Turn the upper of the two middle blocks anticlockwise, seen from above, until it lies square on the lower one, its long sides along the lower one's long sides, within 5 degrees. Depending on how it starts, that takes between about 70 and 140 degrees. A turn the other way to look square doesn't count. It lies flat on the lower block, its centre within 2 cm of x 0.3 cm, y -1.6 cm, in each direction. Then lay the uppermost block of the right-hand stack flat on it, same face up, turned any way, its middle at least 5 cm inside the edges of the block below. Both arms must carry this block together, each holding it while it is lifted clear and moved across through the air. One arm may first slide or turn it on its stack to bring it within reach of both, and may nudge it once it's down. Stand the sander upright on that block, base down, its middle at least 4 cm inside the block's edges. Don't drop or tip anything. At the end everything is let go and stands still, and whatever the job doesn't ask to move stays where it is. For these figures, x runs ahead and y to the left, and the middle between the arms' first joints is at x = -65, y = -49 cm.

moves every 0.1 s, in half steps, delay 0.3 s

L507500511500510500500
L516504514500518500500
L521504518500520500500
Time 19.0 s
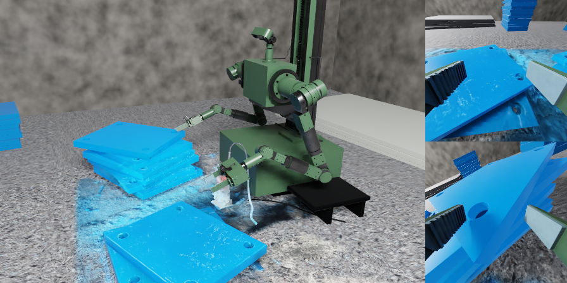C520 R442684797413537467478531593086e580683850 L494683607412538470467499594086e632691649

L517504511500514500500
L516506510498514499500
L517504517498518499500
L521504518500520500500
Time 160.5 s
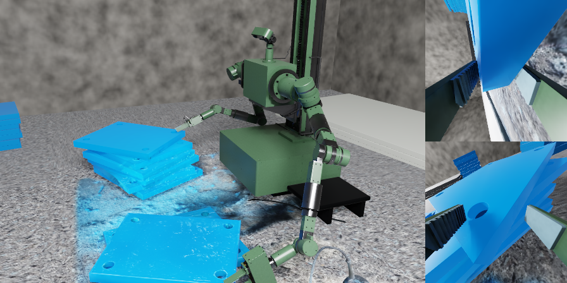C520 R442684797413537467478531593086e580683850 L512725500413535466533594512048e597627559

L498488499
L496490501
L496490501
L496492501
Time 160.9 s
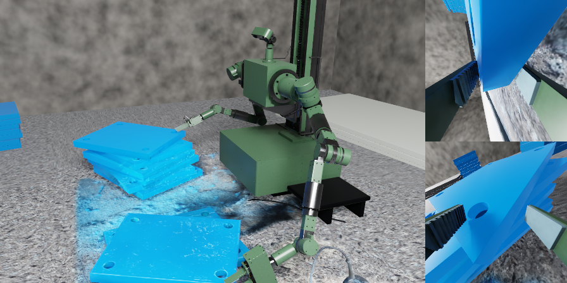C520 R442684797413537467478531593086e580683850 L512725501413536467534593512048e598626559

L497492501
L499492502
L499492502
L501492504499498502490
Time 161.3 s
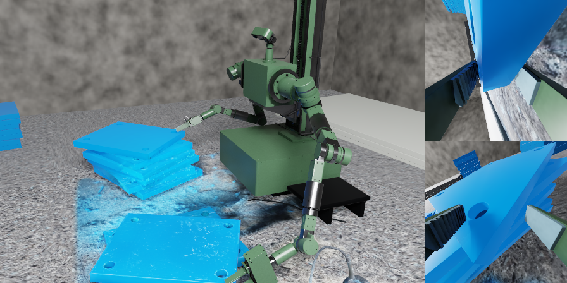C520 R442684797413537467478531593086e580683850 L512725501413537467534593512049e599625559

L502492505
L504492506
L506492507
L507490509499498502490
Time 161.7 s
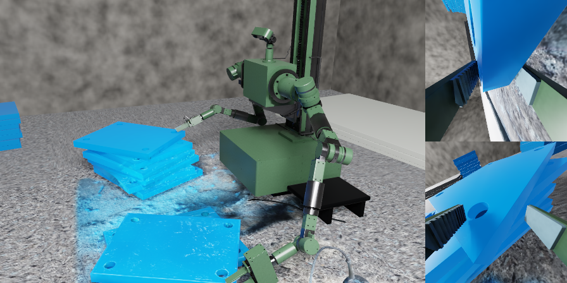C520 R442684797413537467478531593086e580683850 L513725502413537466535593512048e600625558

L507490509
L510492508499496504490
L511492510
L513492511501496503490
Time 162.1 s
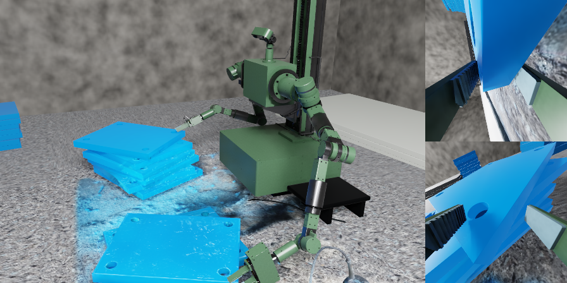C520 R442684797413537467478531593086e580683850 L515725504414537465535593513048e602623558

L513492511
L513492511501496503490
L511492510
L513492511499496504490
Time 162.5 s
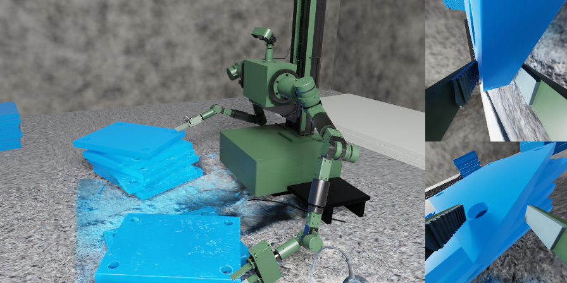C520 R442684797413537467478531593086e580683850 L518725507415537463534593514048e605622558

L513492511
L513492511499496502490
L513492511
L514490509499496502490
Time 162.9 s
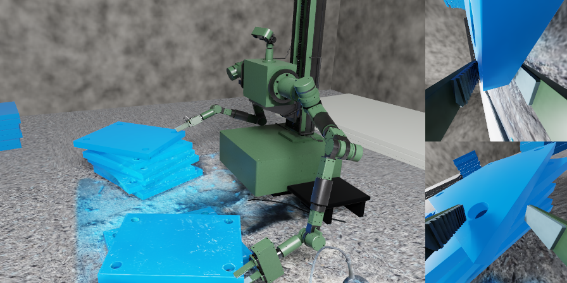C520 R442684797413537467478531593086e580683850 L521725511415536462533593514047e608621557

L513492511499496502490
L513492511499494504490
L512490509499494504490
L514492509
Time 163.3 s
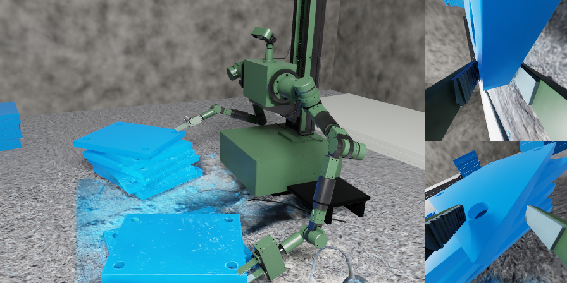C520 R442684797413537467478531593086e580683850 L524725514416537460534593515047e611620557

L514492509501496503490
L513490511
L513492511499496504490
L513492511
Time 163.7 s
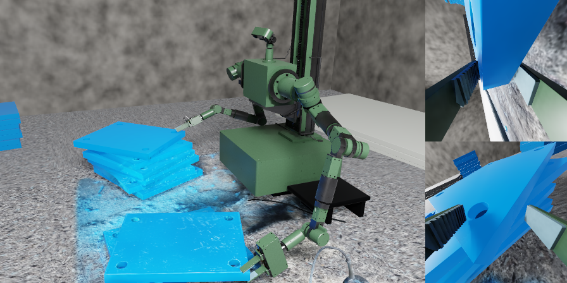C520 R442684797413537467478531593086e580683850 L527725517417537458533593516047e614620557

L513492511499496502490
L511490510499494502490
L511492510499494502490
L511492510
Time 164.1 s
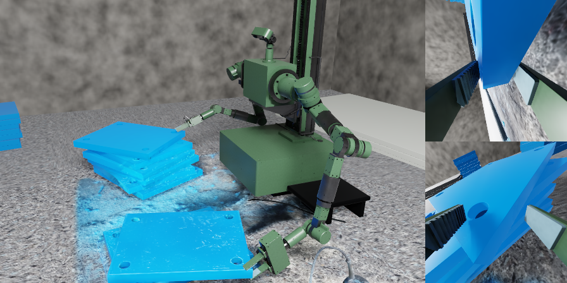C520 R442684797413537467478531593086e580683850 L530725521418537456533593517046e616619557

L513492511499496504490
L513492511499496504490
L512490509
L507490505499496502490
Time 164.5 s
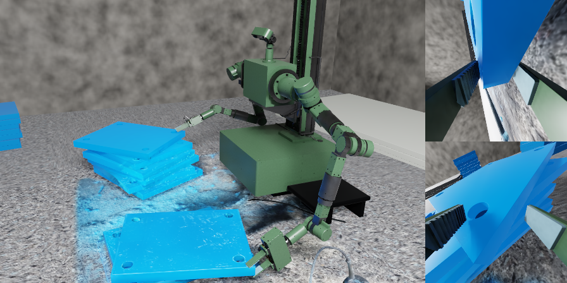C520 R442684797413537467478531593086e580683850 L533725524419537454532593518046e617619558

L500500500500500500490
L500500500500500500490
L491488488
L479484475499496504490
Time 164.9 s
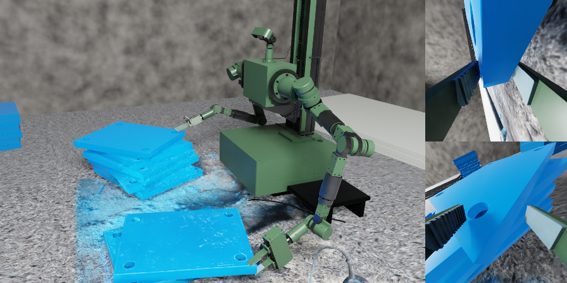C520 R442684797413537467478531593086e580683850 L534725526419537454532593518046e618619558

L492494486
L471482464498496506490
L487494484
L464482459498494506490
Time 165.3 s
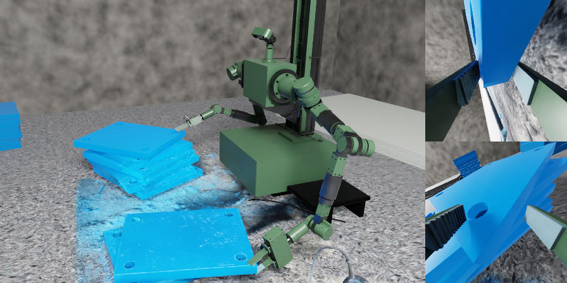C520 R442684797413537467478531593086e580683850 L534725526419537454532593518046e618619558

L459488449496496505490
L448478438497494508490
L443482434497494508490
L432482418499492508490
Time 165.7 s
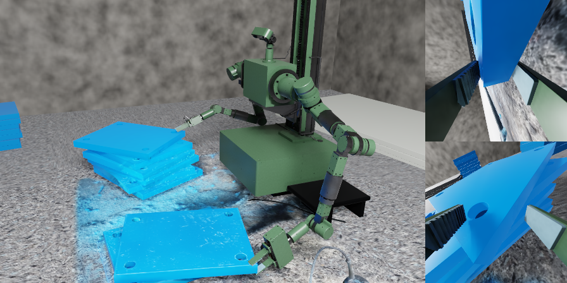C520 R442684797413537467478531593086e580683850 L535725526419538454534593517045e619618558

L425482409499488508460
L415486401501486509460
L408486398502488511460
L406490395505484510461e444520496
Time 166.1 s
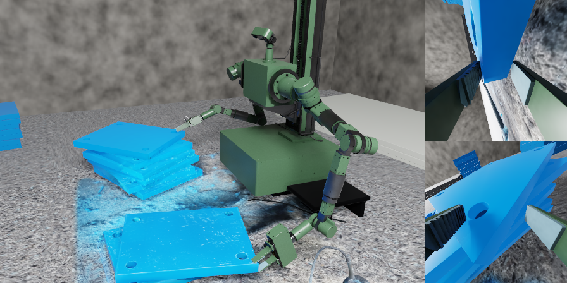C520 R442684797413537467478531593086e580683850 L538724529419538456535593515041e621617558

L392490388509482512465e437522496
L410502414511482504477e448518498
L458494476
L447490487503498503500e468512499
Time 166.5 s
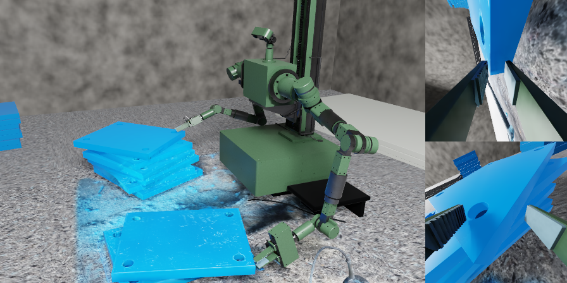C520 R442684797413537467478531593086e580683850 L537723524418535455533594513014e620617558

L477490500
L496494501e496508501
L496498499e495510502
L498498499e495510502
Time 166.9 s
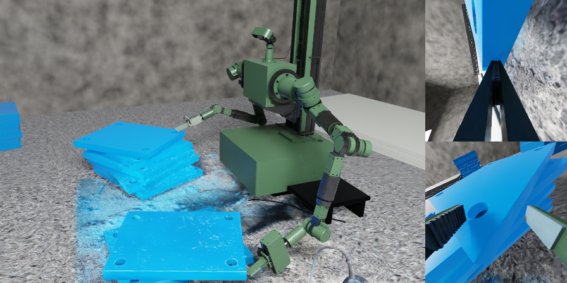C520 R442684797413537467478531593086e580683850 L531724517421537452532593518000e615618557

L497496501499500502540
L497496501499500502540
L496496501499500502540
L494494500499500502540
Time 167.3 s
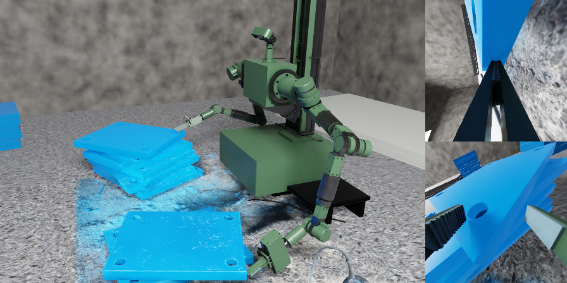C520 R442684797413537467478531593086e580683850 L531725518421538452533593518011e615618557

L494494500499500502532
L496496499500500500514
hold
hold
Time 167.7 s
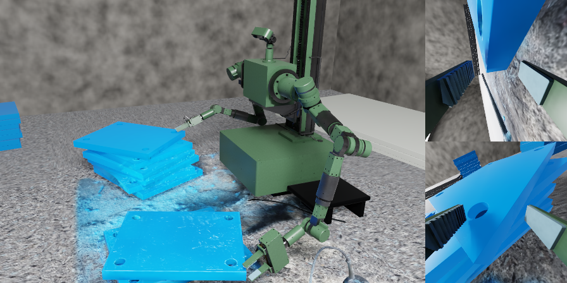C520 R442684797413537467478531593086e580683850 L529722517420534451529594518075e615618557

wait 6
L500500500499502502500
L499500502499504502500
L499500502499508502500
L499500502498514506500
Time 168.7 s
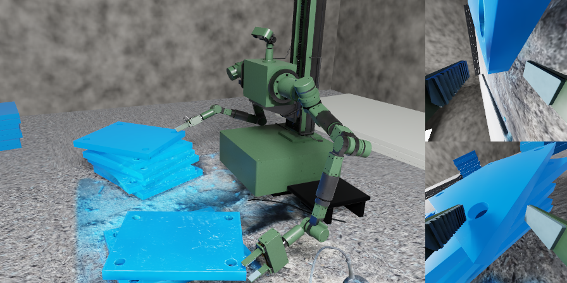C520 R442684797413537467478531593086e580683850 L529722517420535452530594518078e615618557

L499502502497518508500
L500504506497522508500
L500504506497522508500
L500504506498522506500
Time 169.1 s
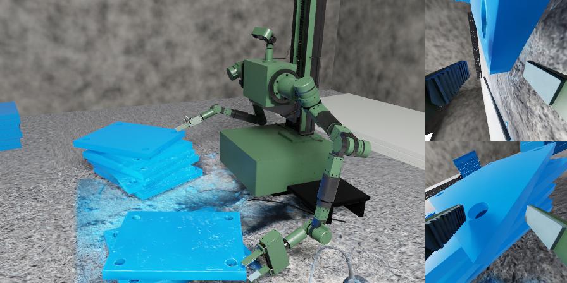C520 R442684797413537467478531593086e580683850 L528722517416532457528595515078e614619557

L492506505498520506500
L484506503496518505500
L490506505499512504500
L490504503499506502500
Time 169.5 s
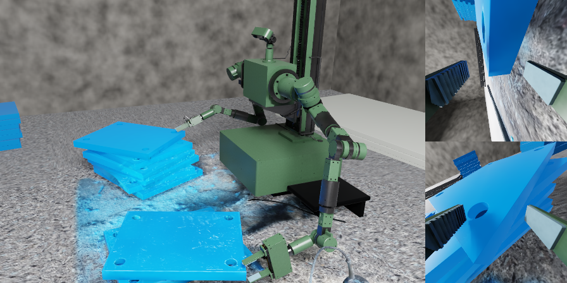C520 R442684797413537467478531593086e580683850 L528722517408526471525597508078e610623558

L489504500
L487504500500504500500
L487504500
L489504502502504501500
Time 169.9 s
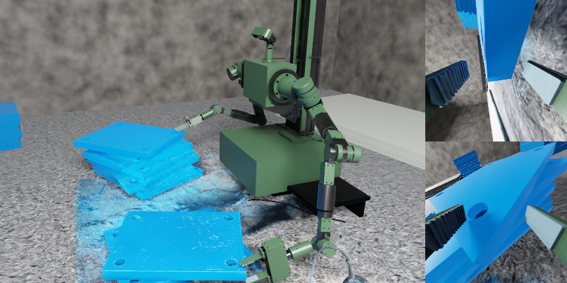C520 R442684797413537467478531593086e580683850 L525723517406524475524597506078e606626559

L490504503
L491504501499504502500
L496502501
L495502502
